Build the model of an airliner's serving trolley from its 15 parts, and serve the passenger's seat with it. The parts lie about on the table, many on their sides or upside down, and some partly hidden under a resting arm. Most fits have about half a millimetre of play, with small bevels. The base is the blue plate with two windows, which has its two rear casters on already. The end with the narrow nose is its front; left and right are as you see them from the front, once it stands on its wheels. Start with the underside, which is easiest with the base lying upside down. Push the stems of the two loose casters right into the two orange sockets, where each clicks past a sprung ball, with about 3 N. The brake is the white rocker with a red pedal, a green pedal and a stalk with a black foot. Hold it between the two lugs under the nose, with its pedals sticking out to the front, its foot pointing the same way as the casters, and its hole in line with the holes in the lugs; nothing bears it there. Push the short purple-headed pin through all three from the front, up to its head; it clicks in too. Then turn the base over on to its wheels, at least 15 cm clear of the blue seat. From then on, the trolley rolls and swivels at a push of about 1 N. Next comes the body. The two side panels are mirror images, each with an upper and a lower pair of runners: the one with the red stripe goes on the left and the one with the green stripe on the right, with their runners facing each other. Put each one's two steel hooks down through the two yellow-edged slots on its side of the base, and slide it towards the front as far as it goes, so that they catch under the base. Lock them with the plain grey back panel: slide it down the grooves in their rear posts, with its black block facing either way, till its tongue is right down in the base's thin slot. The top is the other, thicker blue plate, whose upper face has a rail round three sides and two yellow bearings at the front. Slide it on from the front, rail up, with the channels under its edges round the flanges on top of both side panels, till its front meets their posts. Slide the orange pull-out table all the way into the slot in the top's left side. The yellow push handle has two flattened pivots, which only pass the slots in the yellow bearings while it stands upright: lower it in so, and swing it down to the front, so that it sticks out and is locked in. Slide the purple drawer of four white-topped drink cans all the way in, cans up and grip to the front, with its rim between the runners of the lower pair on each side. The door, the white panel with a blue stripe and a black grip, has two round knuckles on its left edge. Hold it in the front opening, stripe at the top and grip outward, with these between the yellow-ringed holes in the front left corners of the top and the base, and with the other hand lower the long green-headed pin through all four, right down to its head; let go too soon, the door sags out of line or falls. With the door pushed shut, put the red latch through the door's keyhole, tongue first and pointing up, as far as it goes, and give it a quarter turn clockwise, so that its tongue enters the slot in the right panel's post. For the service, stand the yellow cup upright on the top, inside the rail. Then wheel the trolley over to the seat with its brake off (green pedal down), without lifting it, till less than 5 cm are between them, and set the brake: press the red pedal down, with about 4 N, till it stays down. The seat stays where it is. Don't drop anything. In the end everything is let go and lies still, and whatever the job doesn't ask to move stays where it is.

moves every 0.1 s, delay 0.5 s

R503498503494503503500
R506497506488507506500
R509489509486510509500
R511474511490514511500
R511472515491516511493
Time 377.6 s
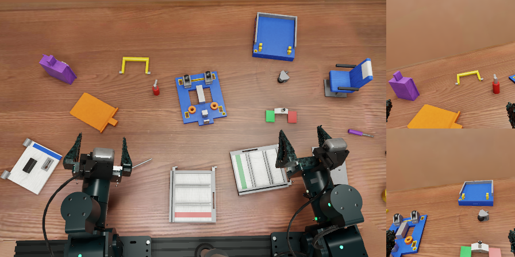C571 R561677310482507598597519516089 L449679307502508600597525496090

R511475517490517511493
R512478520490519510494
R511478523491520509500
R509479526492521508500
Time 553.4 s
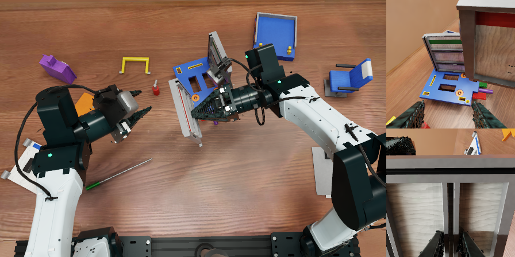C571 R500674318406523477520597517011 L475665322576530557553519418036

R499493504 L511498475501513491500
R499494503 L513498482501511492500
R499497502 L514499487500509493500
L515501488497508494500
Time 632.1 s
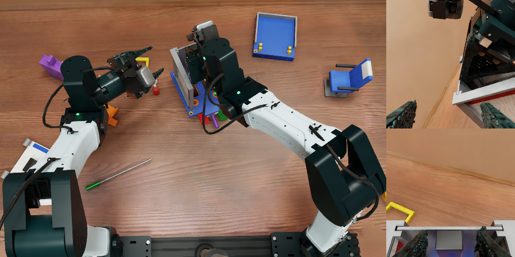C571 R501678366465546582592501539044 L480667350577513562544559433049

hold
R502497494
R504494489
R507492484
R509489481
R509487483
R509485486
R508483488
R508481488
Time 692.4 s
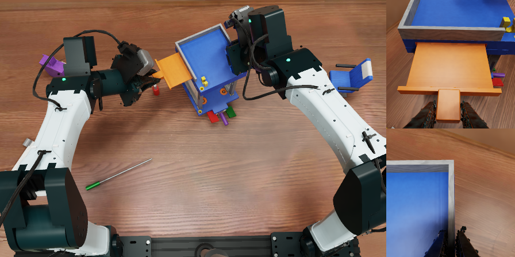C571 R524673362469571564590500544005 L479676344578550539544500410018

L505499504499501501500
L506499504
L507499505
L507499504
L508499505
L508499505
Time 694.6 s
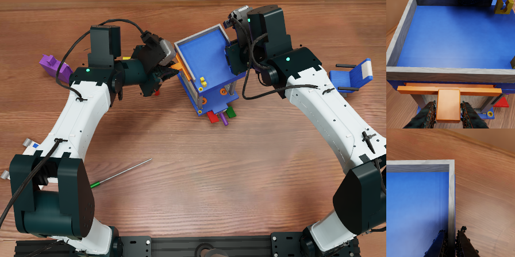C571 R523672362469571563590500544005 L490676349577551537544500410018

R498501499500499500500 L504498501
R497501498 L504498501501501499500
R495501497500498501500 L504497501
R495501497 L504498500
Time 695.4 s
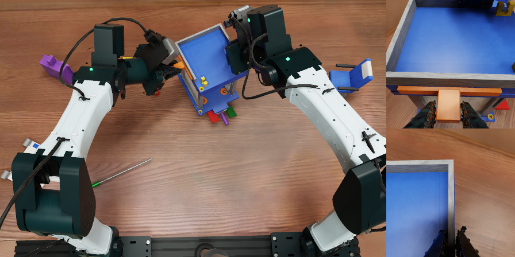C571 R524672362470571563590500543005 L492676350577551538544500410018

R500501499
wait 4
L500499500500500500521
L500499500500500500521
L500500500500500500512
R503500501 L500501499
R503500501
R503500502
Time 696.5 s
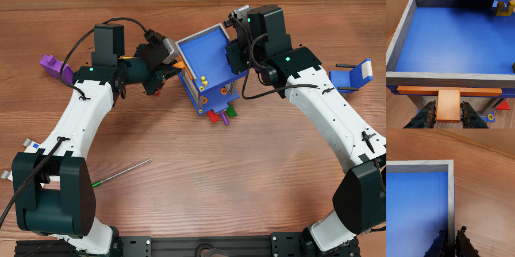C571 R524672362470571563590500543005 L492676350577551538544500410023

R503500502
R502500501
R502500501 L494497496
R502500501 L489494494
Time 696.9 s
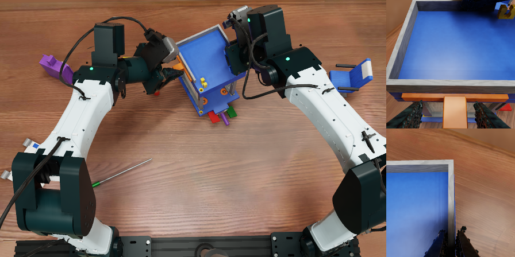C571 R523673362468571562589500545005 L492676351577551538544500410039

L485491491
L484486492
L485481493504501499500
L488477493506502499500
L490475493506502499500
L491476493506502499500
L490478494506501499500
L490479494505501498500
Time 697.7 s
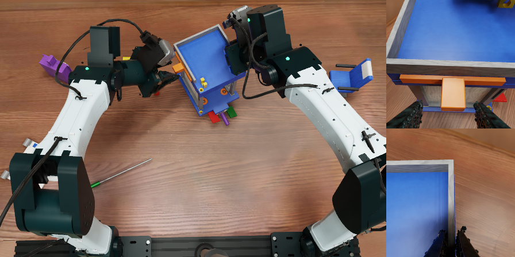C571 R523673362468571562589500545005 L489678349576554536545496411039

L492480494505501498500
L495482495505501499500
L496482495505501499500
L497483495504501499500
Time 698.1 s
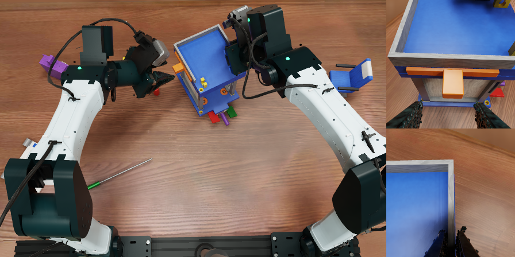C571 R523673362468571562589500545005 L486676348577553536544497410039

L497484495504501499500
L497484496504501499500
L497486497504501499500
L498492499
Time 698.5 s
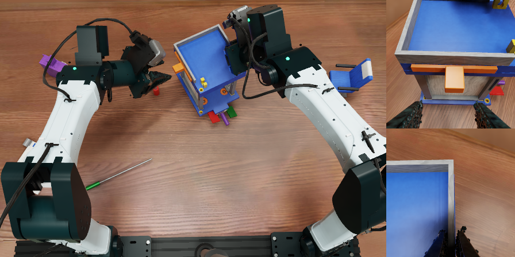C571 R523673362468571562589500545005 L485674347577553537544498410039

L499498499
hold
hold
hold
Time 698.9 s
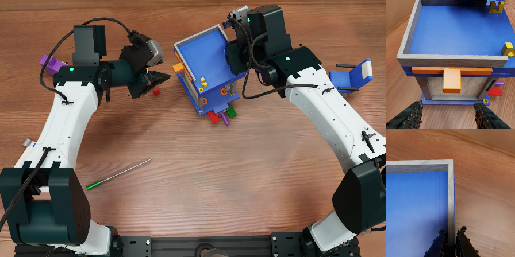C571 R523673362468571562589500545005 L484672346577552537544499410039

hold
R500500500501501500490 L486506498496496502500
R500500501 L472512495493493503500
L465513495493492504500
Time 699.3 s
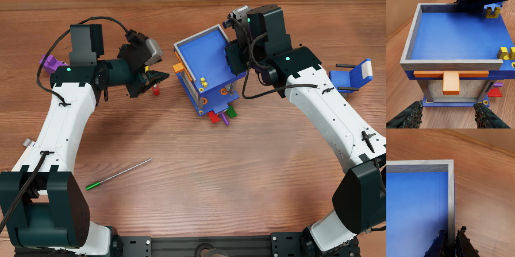C571 R523673362469571562589500545005 L484670346578550538543501410039

R501501501500502500496 L466515501491490506500
R501501502500503500496 L469518506489488507500
R502500504500505501496 L476519517487487509509
R503500505500507500496 L481526523483485509509
R504500506500508500496 L485533528481484509510
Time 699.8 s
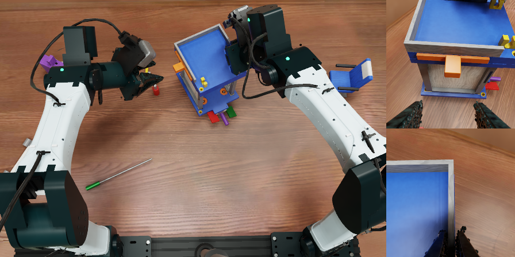C571 R523673362469571563590500544005 L478672344576553537547495412039

R504500508501509500496 L487536528480482509506
R505500508501511500496 L488536529480481509509
R506500508500512500496 L491535528480480509506
R507500509500513500496 L490537527481480510508
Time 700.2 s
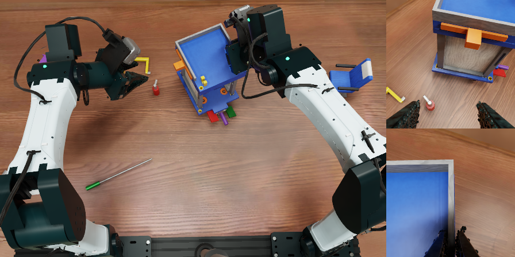C571 R524673363471571564591501541005 L469674346568561540557490418046

R509499509500513500496 L490538526482479510506
R510499507500514500496 L489538525483478511509
R511499506500514500496 L489539525483478511506
R512499506500515500496 L488539524484477512508
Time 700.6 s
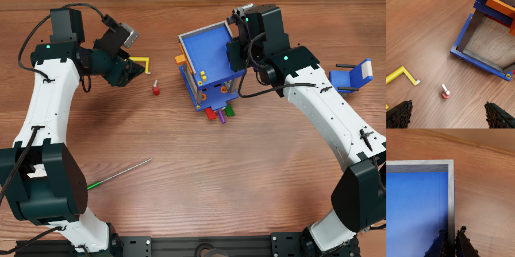C571 R526673364476571566594501533005 L465680355557572539570483431057

R513499506500515499496 L488540523485477512506
R514499506500515499496 L488540521486476513509
R516499505500516499496 L488540520488476513506
R517499505501516499496 L488541519489476514508
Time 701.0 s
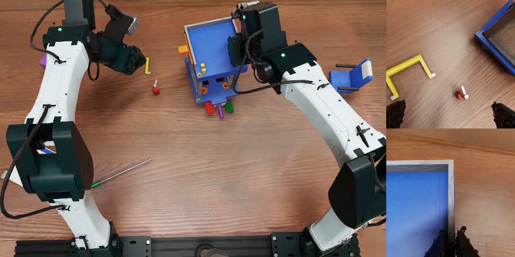C571 R529673367485571569598501521005 L462686364543582537583480448068

R517499504501515499496 L487541517489475515506
R516499503501514499496 L489543515491479513506
R514499502500512499496 L491542512494483511500
R513499502500510499496 L492540509495487509500
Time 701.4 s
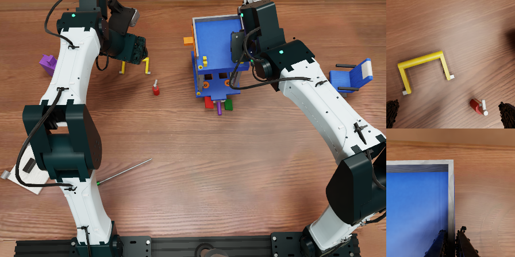C571 R532673369494572570600501507005 L459694372528590534593483468079

R511499502500508499496 L494535509496490508500
R508499502501506499496 L496528507497493506500
R510499501500507499496 L498522504498495505500
R512500501500509499496 L500518502498497504500
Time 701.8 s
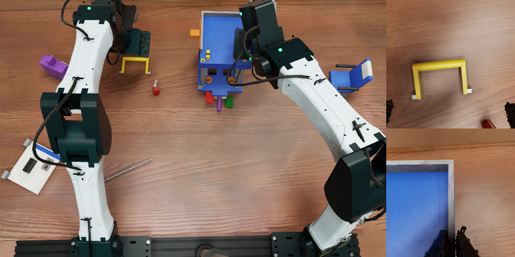C571 R536673370503571570600501495005 L457702377512594531599491488088

R511499501500508499496 L501517502498498504500
R512499501500508499496 L501517502498498504500
R513499502500509499496 L501518501498498504500
R512499502501508499496 L501517500498498503500
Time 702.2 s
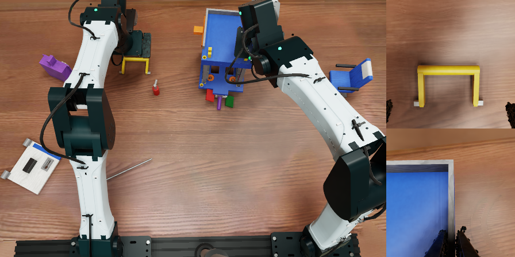C571 R538673370507572570599501489005 L455707379506596529600495496089

R512499502501508499496 L500511499498499502500
R513500501500507499496 L498506498
R513500501500507499496 L499503499
R512499501500506498496 L499502499
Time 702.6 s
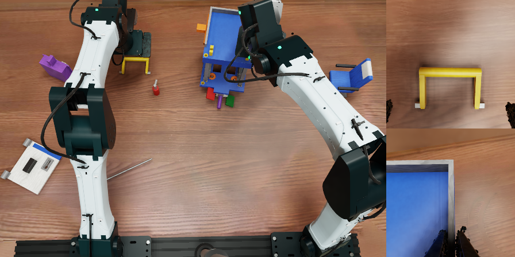C571 R539673370510572569599501484005 L455708380504596529600496497089

R511499502500506498496 L500502499
R510499502500505498496
R510499502500504499496 L500502499
R509499501501503499496
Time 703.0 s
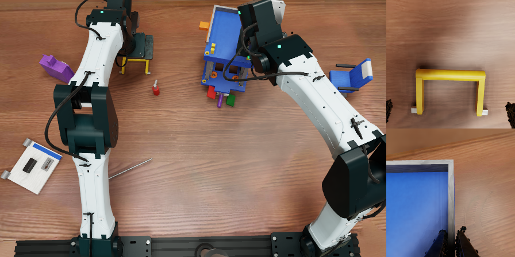C571 R541673370513572568598501479005 L456711380502596528600499498089

R509499501501503499496
R507500501
R504500500
hold
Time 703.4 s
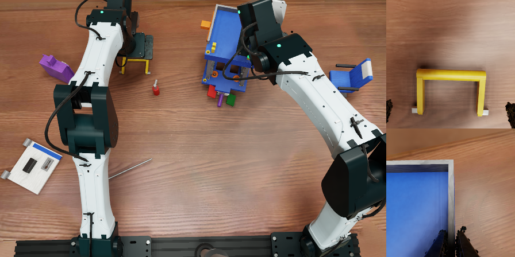C571 R541673370515572568597501477005 L455711380502596528600499498089

hold
hold
hold
hold
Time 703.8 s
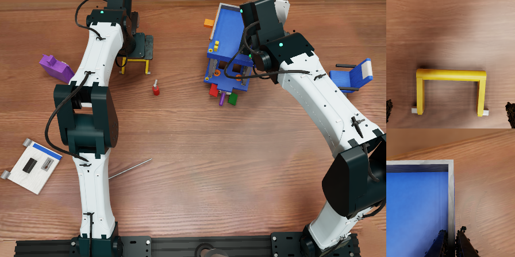C571 R543673370517571568597501475005 L455711380502596528600499498089

hold
hold
hold
hold
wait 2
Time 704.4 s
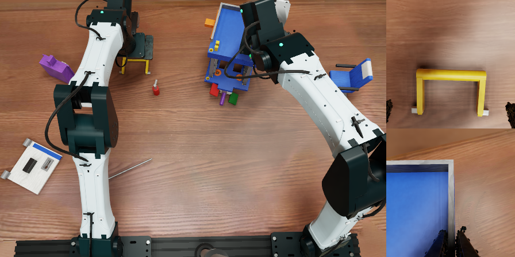C571 R543673370517571568597501474005 L455711380502596528600499498089

hold
hold
hold
hold
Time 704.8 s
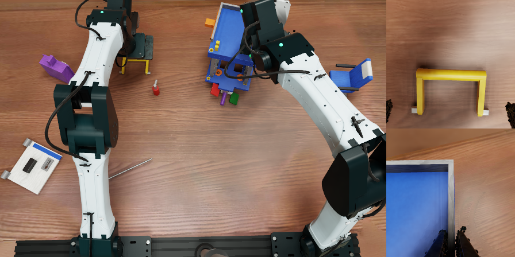C571 R544673370518571568597501474005 L455712380502596527600499498089

hold
R500500499499500499515 L501506501
R500500499499500500515 L501512503
R499500499499500500511 L501518504
R498501499 L502520503499501500500
R496496496 L502513502
R495491492 L501505501
R493482489 L501501502
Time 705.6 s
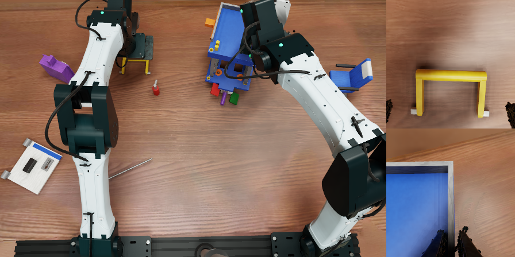C571 R544673370518571568596500474013 L455712380502596528600499498089

R492473488 L501502503
R492474492503498501500 L501502503
R491475492503498501500 L501503502
R492481491 L501502502
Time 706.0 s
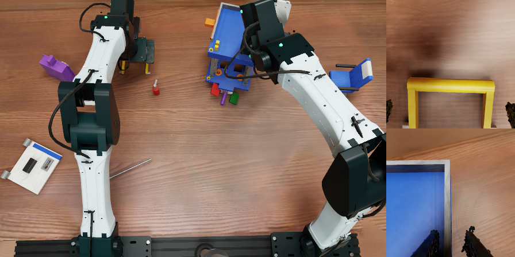C571 R544673370519571567596499473018 L455719381502596526600499498089

R490483491 L501502503
R490484492 L501501503
R492487495 L501503503
R493491497 L501504504
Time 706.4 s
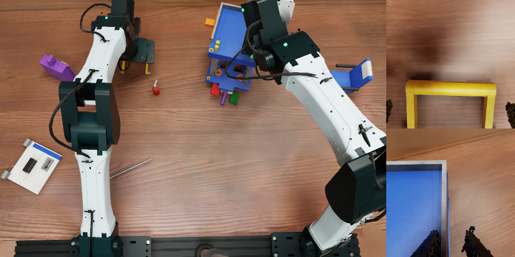C571 R545668367519571567596500473018 L455720381502596527600499498089

R493494498 L501504504
R493496498 L501505504
R493496498 L501504504
R493496498 L501504505
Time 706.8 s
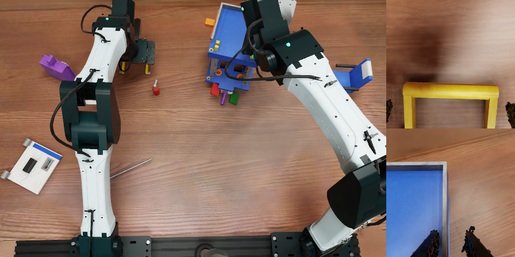C571 R544664364519571567596499473018 L456721382502596526600499498089

R494496499 L501501504
R497497500 L501500504
L501500504
L501500503
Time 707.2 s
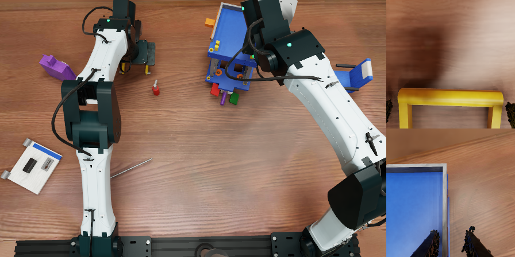C571 R544663364519571568596500473018 L456723382502596526600499498089

L501500503
L501500503
L501500502501501500480
L501500503501501500480
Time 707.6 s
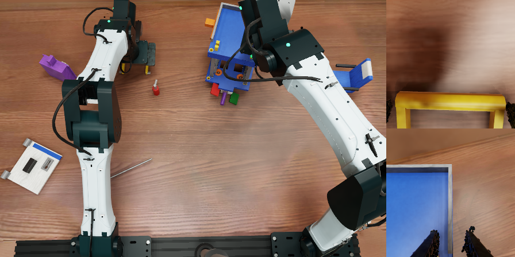C571 R542662364519571568597500474018 L456724382502596526600499498089

L502500501500500500490
L502500501500500500490
L501500501500500500490
hold
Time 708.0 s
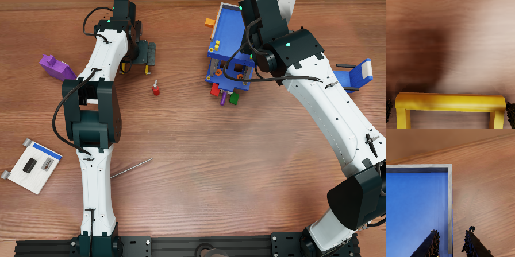C571 R542662364519571568597500474018 L455724383501596527600499498084

hold
hold
hold
hold
R507495490495494499500 L501485499
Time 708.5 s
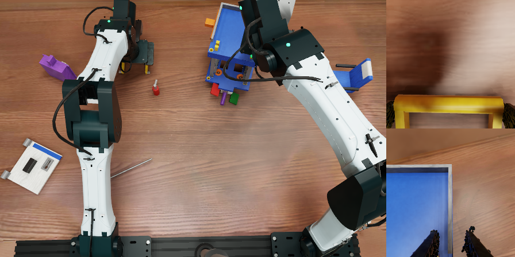C571 R542662364519571568597500474018 L455724383501596528600499497079

R515489480490488498500 L501470499
R518482476490483499500 L506456502506501499490
R520475479493482501500 L511446509514501498490
R515479483494483501500 L512443508515501498490
R511487485494481502500 L515432506518501497490
R509493485493480502500 L517427507522501496490
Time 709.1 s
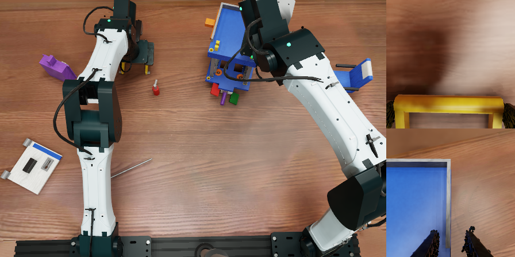C571 R543662361518574565597497476018 L456724382501597525600499497079

R509495486493481502500 L515433503520500496490
R506495489495480503500 L516435500520500496490
R504496492496479504500 L517436500520500496490
R503498493496481503500 L515441498518500497490
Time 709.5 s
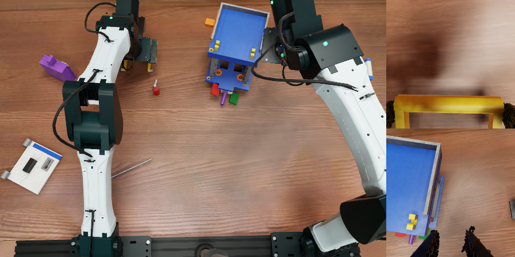C571 R549655353508580560600496491018 L459718383503595530600499495079

R500502497496480504500 L515438499519500497490
R498505500497479505500 L515436499521499496490
R499509502497480505500 L512439498519499496490
R498514503496480505500 L512437496519499497490
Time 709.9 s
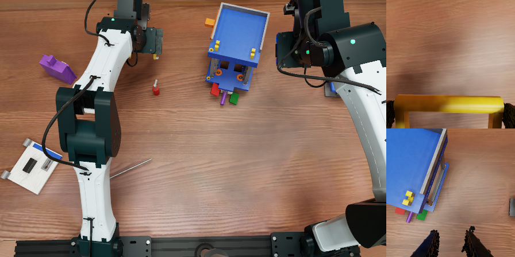C571 R552654349497585553600498508018 L465704386506587549600497492079

R497518504496479506500 L512435497521499497490
R496520506496481506500 L510439496519499497490
R496522506496480507506 L511438495519499497490
R496523506496479508506 L511437495521498497490
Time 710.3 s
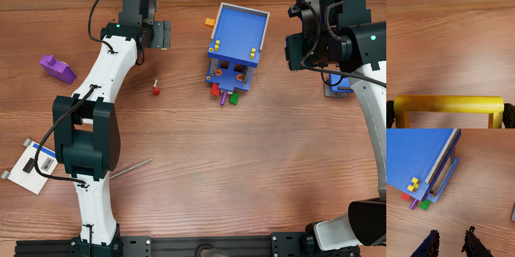C571 R554653347486586549597502524018 L472693388511577563599496488079

R497522505497481508500 L509440494519498497490
R497521505499481509500 L509439493519499497490
R496521505500480510500 L509437494521499496490
R497522504499482510500 L507440492519498497490
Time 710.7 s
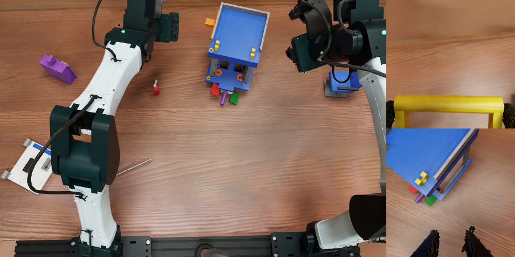C571 R554655347474585545591507540020 L478680389515564575599495485079

R496527505500481511500 L512443486519499497490
R496527504501480513500 L517443483522499496490
R497526503500483512500 L513451482518499497490
R497528502501483512505 L515460475517498498490
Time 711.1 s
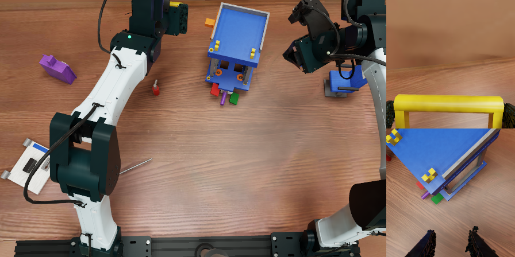C571 R553658348462584539583512555024 L484669391518549586598495482079

R497528502502484513505 L517464471519498497490
R498527501502485513500 L517467469518498498490
R498527501502486514500 L519473466516498498490
R498526501503486514500 L517476465516497498490
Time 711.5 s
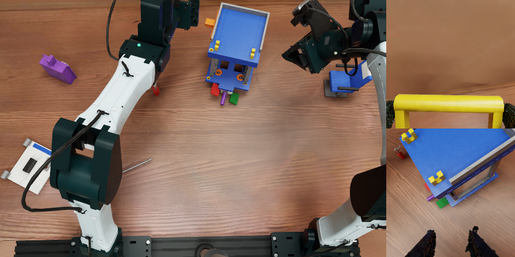C571 R553660350449579535571516568024 L492658391522530593598496479079

R498526501504486515500 L518478463516497498490
R499523501502490512500 L507479472512497499490
R499522501503491513500 L506479472512496498490
R499522501504491514500 L509478470514496497490
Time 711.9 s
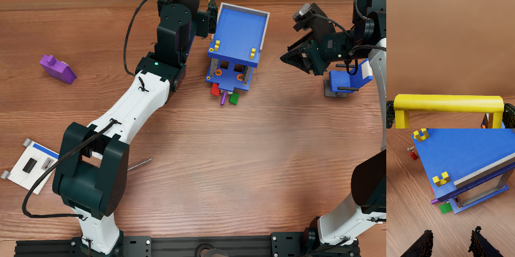C571 R553663351438572531560518578028 L503654385525513596597497475079

R500525500505490515500 L515482467515497497490
R500524499502492512500 L511489474509497499490
R500522499504493513505 L509498478508497500490
R501520500505494514505 L508505479508496500490
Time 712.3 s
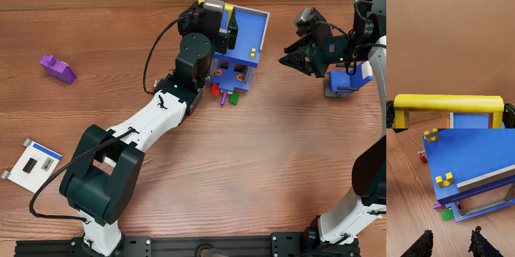C571 R552666352428564527549518586028 L513654376527500596596499473079

R502522499504494514500 L510509480508496501490
R502522499503495513500 L511510482505497502490
R501522499504495514500 L502511489503497502490
R501520499505495514500 L493510494502496501490
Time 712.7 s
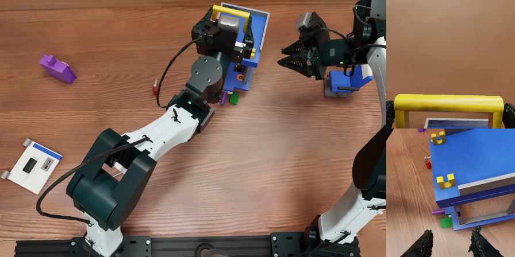C571 R552669352421556525540515590029 L521648367528484595596498472079

R502521499504496514500 L490511496501497501490
R503520498503497513500 L491511497
R503518497502497512500 L492507497
R503519498503498513500 L492502497
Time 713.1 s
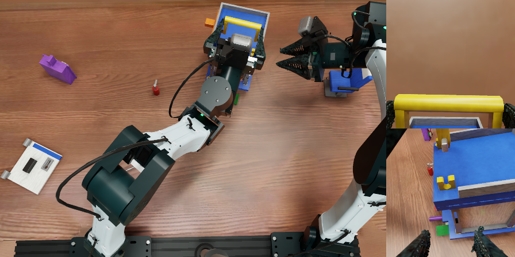C571 R552671353416547525534510594032 L528651362528475593596500471079

R503521499505498514500 L492499496
R503523498505498515500 L492497496
R503521496502498514500 L492497497
R503518495499499512500 L492497497
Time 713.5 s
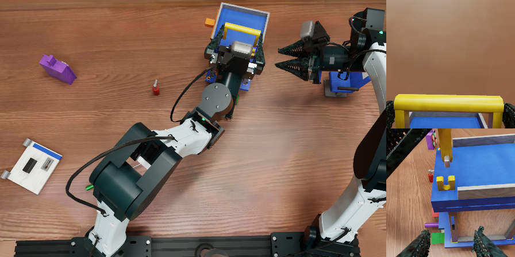C571 R552673354411538525529505596032 L528655361527474593596502472079

R504514495497500509500 L492497497
R504514495496500508500 L493496497
R505515495495500507500 L494493498
R505515495495500506500 L495491498
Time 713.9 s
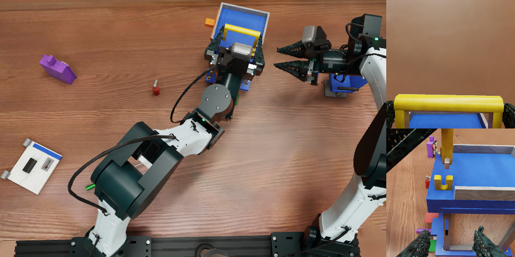C571 R552675355408529526526496597032 L528656361527475593596502472079

R504514496496501504500 L497490498
R502507497498500503500 L498490498
R500502499 L498489498
L498491498
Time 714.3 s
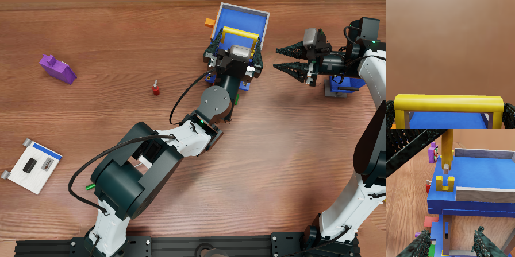C571 R551676355406524525525495597032 L527658361527476593596502473079

R501499502 L499494499
R501498501
R501498502
R501498502
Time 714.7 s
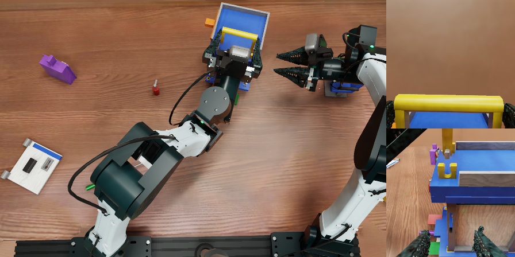C571 R552679354405521525525500597032 L526657361526475593596502474079

R500498502
R500498502
R500498502
hold
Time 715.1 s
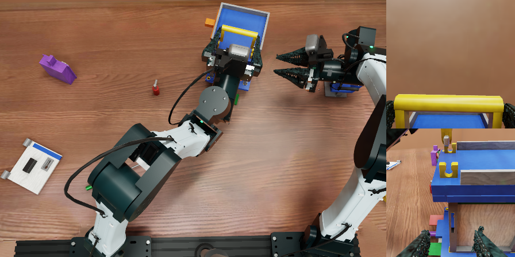C571 R552680353405520524525501597032 L526655360526474593596502474079

hold
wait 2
L500504500501499499490
L499507501
L498511502502499499490
